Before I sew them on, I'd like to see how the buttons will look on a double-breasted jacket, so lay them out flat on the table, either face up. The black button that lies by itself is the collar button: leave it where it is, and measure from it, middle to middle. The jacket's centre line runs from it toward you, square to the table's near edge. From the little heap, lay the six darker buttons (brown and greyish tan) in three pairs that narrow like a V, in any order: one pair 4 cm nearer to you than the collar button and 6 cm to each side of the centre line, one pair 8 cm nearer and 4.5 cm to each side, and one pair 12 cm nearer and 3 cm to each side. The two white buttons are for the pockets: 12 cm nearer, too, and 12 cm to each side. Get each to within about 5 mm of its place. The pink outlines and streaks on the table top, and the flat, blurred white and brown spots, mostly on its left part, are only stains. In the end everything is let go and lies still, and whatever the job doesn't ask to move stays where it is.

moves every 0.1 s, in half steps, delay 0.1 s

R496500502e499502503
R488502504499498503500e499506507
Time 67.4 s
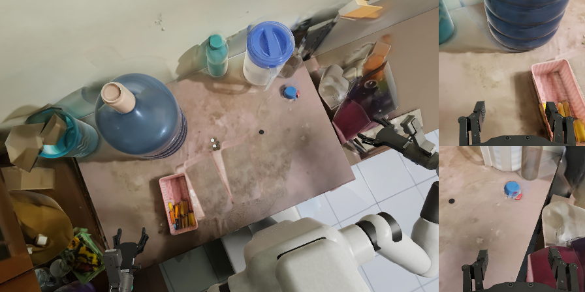C584 R622746294442559556571501571073e655739184 L423745207495559581600501505072e483716098

R474504506499494507500e498512514
R462504510501490511500e495520521
R448504513500488513500e494526528
R434504515501486515500e492530538
R422502514502482517500e488534544
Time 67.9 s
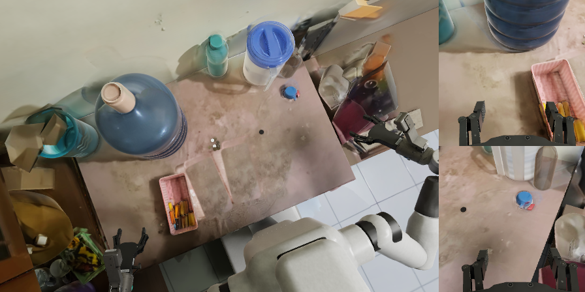C584 R613747296434554552565507576073e655743189 L423745207495559581600501505072e483716098

R413498514500480518500e488536553
R402494514500476518500e488534562
R391490510502472517500e485532568
R386484506502470517500e481532574
R381480499503466514500e480528580
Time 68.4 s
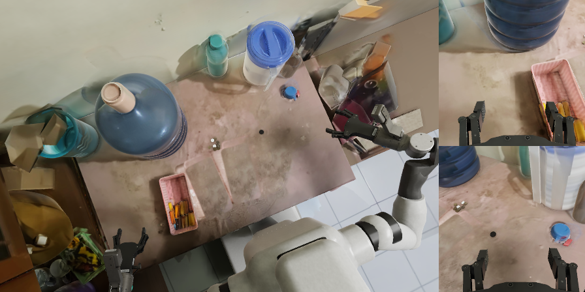C584 R589746299418543537547514587073e651751203 L423745207495559581600501505072e483716098

R378476494504464512500e480522586
R377474486504464509500e480514589
R379474478504462504500e476508590
R385476472505462502500e475500593
R391476465506462499500e475492593
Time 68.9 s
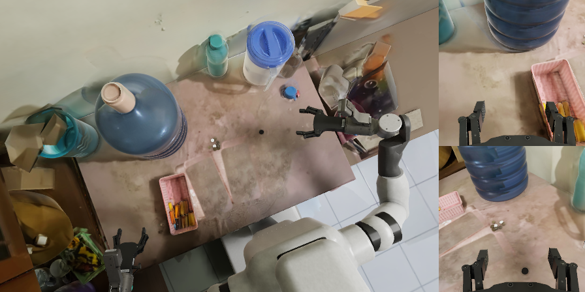C584 R558740296407535511516514598073e646755225 L423745207495559581600501505072e483716098

R399482459508462494500e477484592
R409488456508464489500e476474590
R420494457509466487500e479468587
R432502458510468484500e479460582
R443510462512470479500e480454577
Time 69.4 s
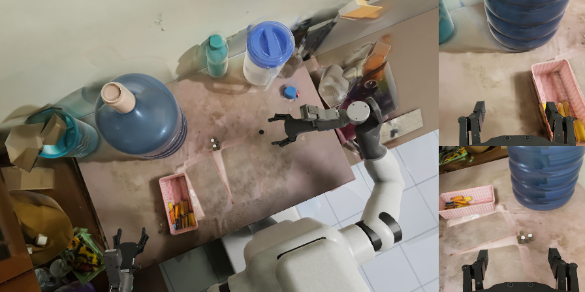C584 R535737286411542484486507599073e640749246 L423745207495559581600501505072e483716098

R454516467512474476500e482450572
R467520474512478476500e487446563
R479526481512480476500e491444554
R489530487512484474500e493442548
R498532496512488474500e495442543
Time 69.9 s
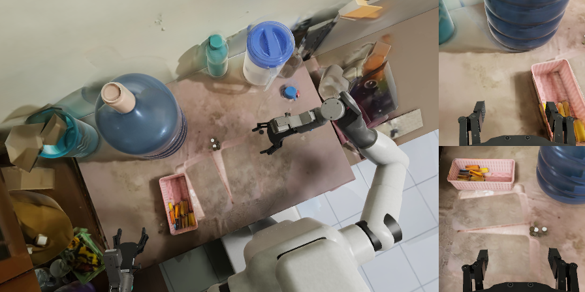C584 R526742279426561473466502594073e637737263 L423745207495559581600501505072e483716098

R506532504512490474500e496444536
R513530509512492474500e497446530
R517528512511496477500e501448524
R520526517510498479500e503452519
R521522519508500480500e503458514
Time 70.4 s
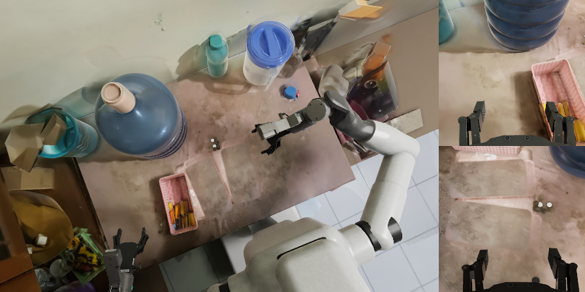C584 R528749280443578475460500592073e636723271 L423745207495559581600501505072e483716098

R521518519507500483500e501462511
R520516517506500486500e504468507
R519512515505500488500e504476504
R514508511503500492500e504484503
R508504507e503490501
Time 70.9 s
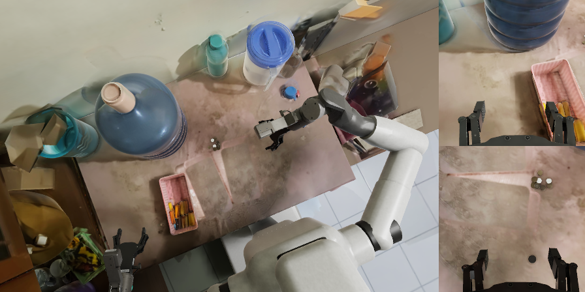C584 R533753284453586479460500592073e636716273 L423745207495559581600501505072e483716098

R504502503e502496499
hold
hold
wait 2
R484512499504500496460
R470522497505498493460
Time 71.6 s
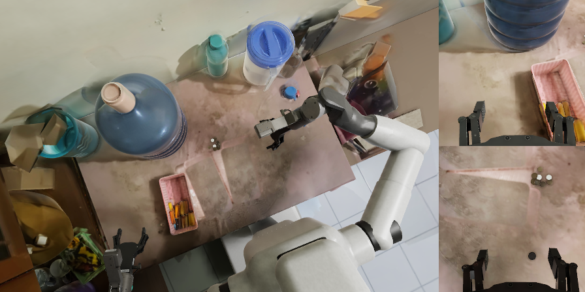C584 R533754284455587480460500592067e635714274 L423745207495559581600501505072e483716098

R445536492507494487460
R428548494510494484478e413474541
R411558489512492479490e389466542
R408564495514492475500
R403566490513490478500
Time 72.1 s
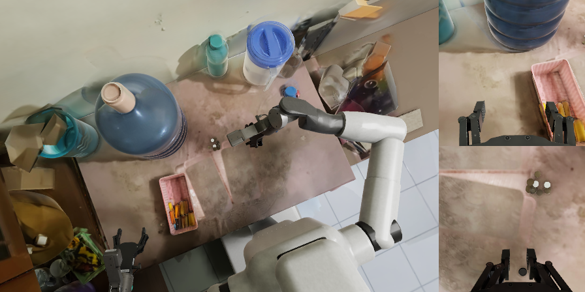C584 R516765283468594485455499589021e615711281 L423745207495559581600501505072e483716098

R404566492513490478500
R402566493512492476500e348466491
R402566493512492476500e341462473
R416558502516492479500
R428550500513494482500
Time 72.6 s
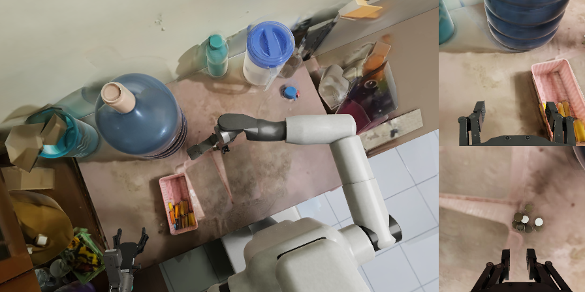C584 R491781280488599494447499585020e579706280 L423745207495559581600501505072e483716098

R451534500507498487500
R466524499504498491500
R485514501e468490480
R497506499e487488493
R502500508
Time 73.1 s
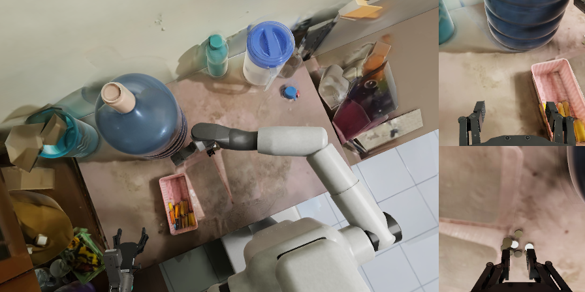C584 R481788279496600498445499583020e560705272 L423745207495559581600501505072e483716098

hold
hold
hold
R500518500
R500534500
R502552499
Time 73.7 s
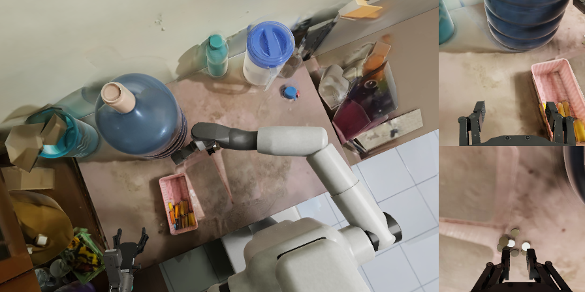C584 R481790280496600500445498583020e560706271 L423745207495559581600501505072e483716098

R502558499
R504556498
R503550496
R501538493
R500528491
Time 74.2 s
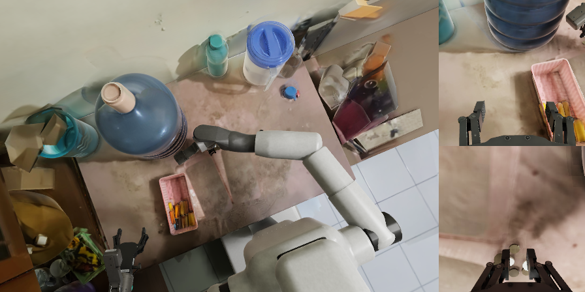C584 R482802281496600501444497583020e560716269 L423745207495559581600501505072e483716098

R498514492
R498506492
R497502495
R497502495
R499502494e499494503
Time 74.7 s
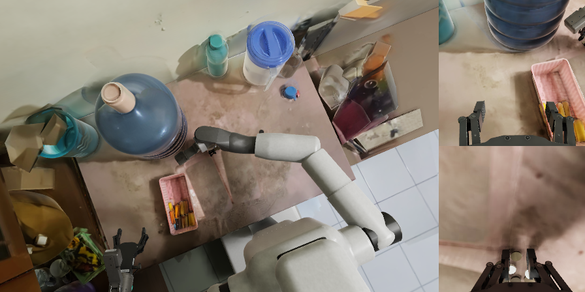C584 R482805281496600500444498583020e560721268 L423745207495559581600501505072e483716098

R500500496e499490503
R501498506
hold
R499502494
hold
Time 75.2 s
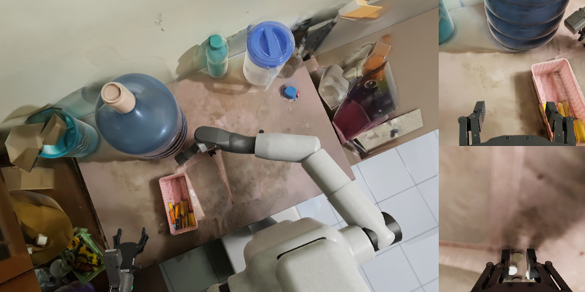C584 R482805280496600499444498583020e560721268 L423745207495559581600501505072e483716098

hold
R501502502
R501504502
R499506498
R499506498
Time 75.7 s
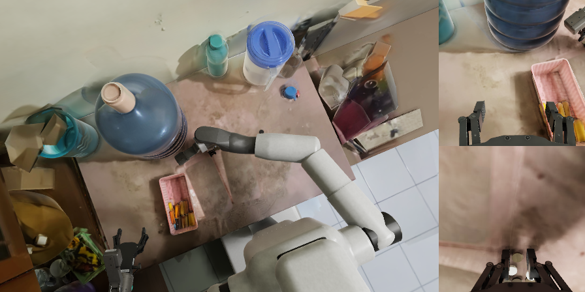C584 R482806280496600500445498583020e560721268 L423745207495559581600501505072e483716098

R499506498e500498500
R499506498e498496501
R500500500500500500500
hold
R500498500
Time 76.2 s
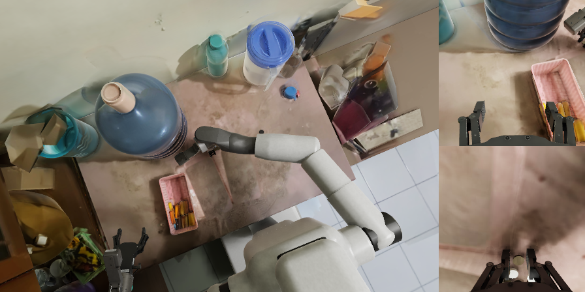C584 R482806280496600499445498583020e560722268 L423745207495559581600501505072e483716098

hold
R504500503
R507500505
R506502504500500500487
R504502503500500500487
R500502500500500500492
R500504500500500500495e497486504
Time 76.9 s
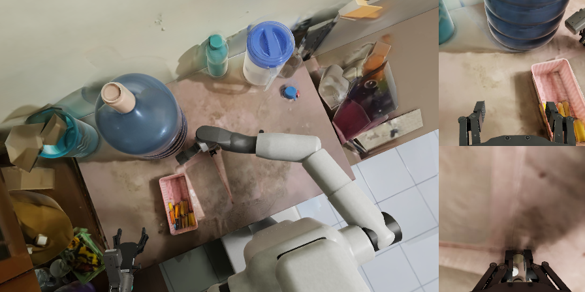C584 R482806280496600499445498583013e561722268 L423745207495559581600501505072e483716098

R502504499500500500495e497486504
R504502503502498499495
R504502503
hold
hold
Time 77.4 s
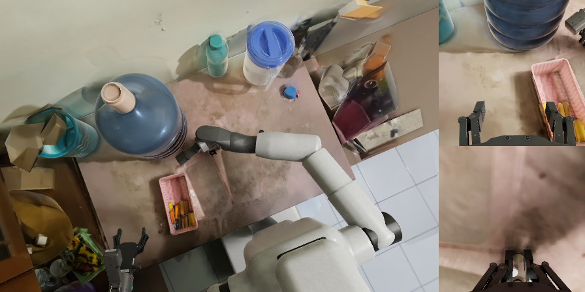C584 R482806280495600499445498583013e561720269 L423745207495559581600501505072e483716098

R503490501
R503480501
R504470503
R507466501
R531472504
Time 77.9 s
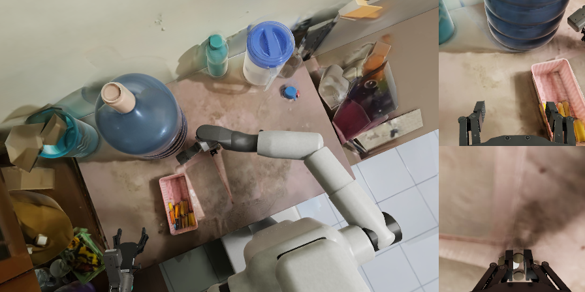C584 R484803281496600499445499583013e563718271 L423745207495559581600501505072e483716098

R555480506e557472538
R560490508e558474536
R555494511
R529496504
R506496499
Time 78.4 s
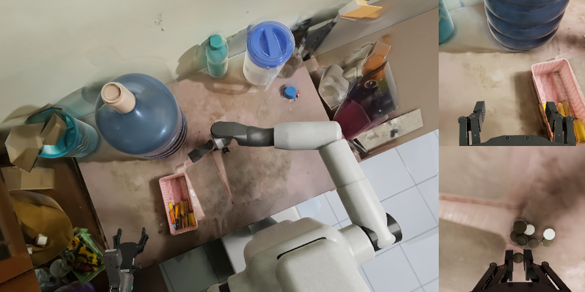C584 R496800282496600499445499583013e574714278 L423745207495559581600501505072e483716098

R497496499
hold
hold
hold
hold
hold
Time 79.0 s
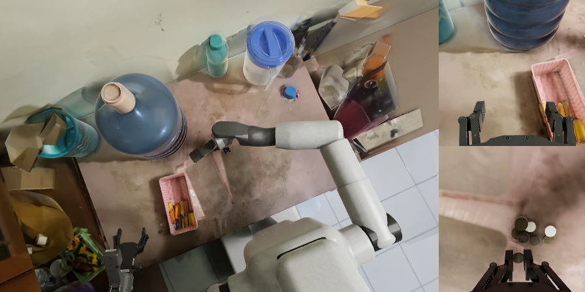C584 R496800282496600499445499583013e576714279 L423745207495559581600501505072e483716098

hold
R530500503500498500490
R559500506501496497490
R594500513501494497490
R612500513501490497490
R624500516501490497490
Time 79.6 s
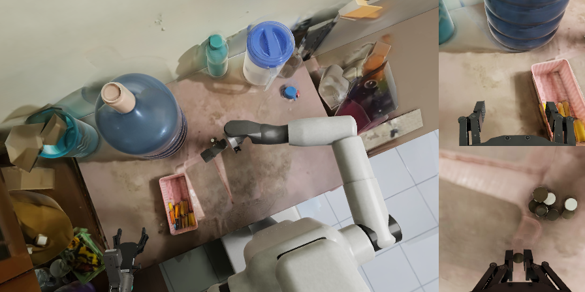C584 R510800284497600499442499581013e588712282 L423745207495559581600501505072e483716098

R623500514501490497490e608464511
R623500517501488497490e606460501
R626500519501488497490
R618502526501490497490
R607504531501492497490
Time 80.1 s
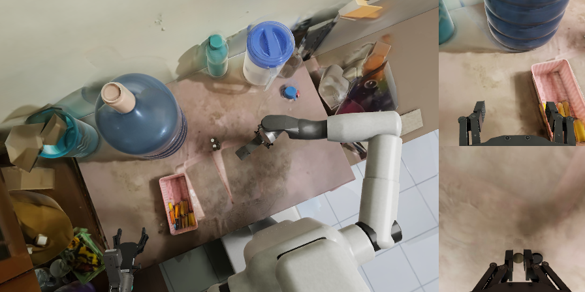C584 R541800289499600500434499575013e614705283 L423745207495559581600501505072e483716098

R579508528
R557514520499496498490
R530522510
R513528504
R504524500e490502503
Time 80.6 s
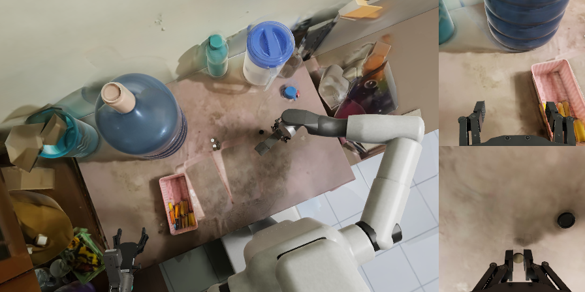C584 R556803294500600500431500572013e626703280 L423745207495559581600501505072e483716098

R502518499e490500503
R501508502
hold
R502502499500500500514
R502500499500500500511
